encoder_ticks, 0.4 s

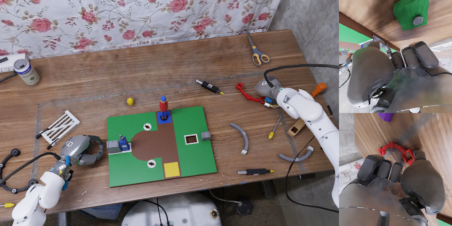R joints -27 -58 -37 -71 -63 18 15, 617 -472 15, 4 -50 -87, -100 -8 0, 40, tips -70 -140 226, -67 -191 229, -24 -140 128, -9 -151 127, 10 -155 115. L joints 61 51 19 -84 23 -24 4, 504 233 32, 4 -52 -85, 100 8 0, 0, tips -58 169 201, -59 174 202, -31 151 116, -11 156 108, 6 158 101. Camera 112 38 1037, 45 -8 -89, -17 -98 0
1737,1388,1625,1244,1335,2255,2215,40,-70,-140,226,-67,-191,229,-24,-140,128,-9,-151,127,10,-155,115,2737,2632,2265,1088,2310,1771,2096,0,-58,169,201,-59,174,202,-31,151,116,-11,156,108,6,158,101

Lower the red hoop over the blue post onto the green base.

1739,1390,1623,1250,1334,2256,2212,39,-70,-141,226,-67,-191,229,-24,-140,128,-9,-151,127,10,-155,115,2737,2632,2265,1088,2310,1771,2096,0,-58,169,201,-59,174,202,-31,151,116,-11,156,108,6,158,101
